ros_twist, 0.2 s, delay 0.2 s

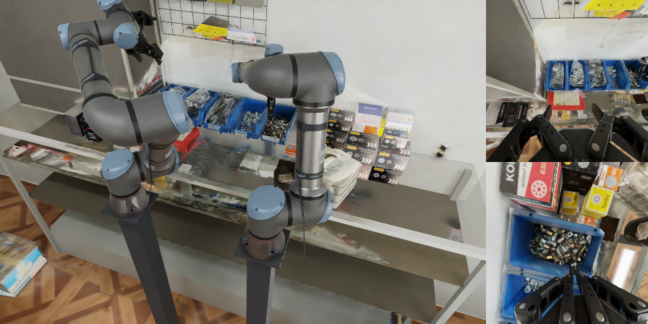R 558 -131 161, -1 -1 -100, -97 -25 1, 9. L 383 333 421, 49 -2 -87, 0 -100 2, 87. Camera -696 -447 978, 72 26 -65, 34 -94 0

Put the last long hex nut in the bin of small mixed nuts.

right_twist: {linear: {x: -0.001, y: 0.001, z: -0.028}, angular: {x: 0.00, y: 0.00, z: 0.00}}
right_gripper: {position: 0.003}
left_twist: {linear: {x: 0.000, y: 0.000, z: 0.000}, angular: {x: 0.00, y: 0.00, z: 0.00}}
left_gripper: {position: 0.088}
